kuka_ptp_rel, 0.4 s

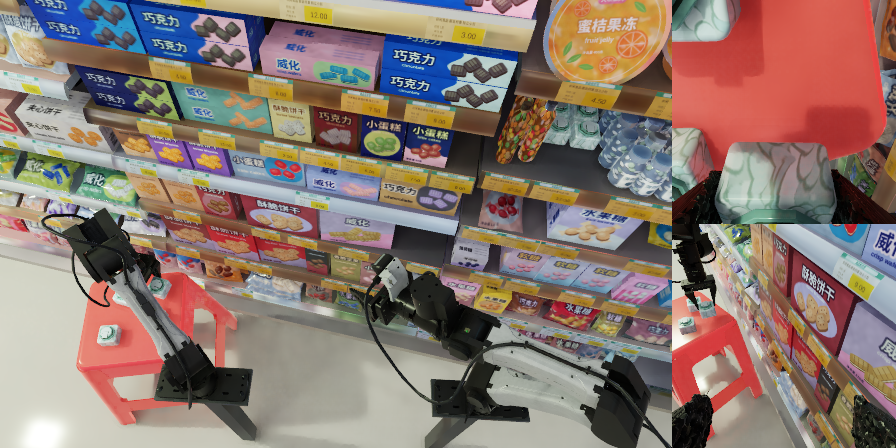R joints 60 47 29 0 7 2, 179 -42 413, 57 75 -33, 80 -61 1, 70. L joints 43 141 86 -44 8 -33, 294 546 82, -2 -21 -98, 97 -25 3, 52. Camera -262 -10 1315, 54 3 -84, 6 -100 0

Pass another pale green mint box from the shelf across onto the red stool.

R: GRIP(70.4)
L: PTP_REL {A1 -0.02, A2 1.96, A3 0.72, A4 1.12, A5 -0.27, A6 -0.02}
L: GRIP(11.3)
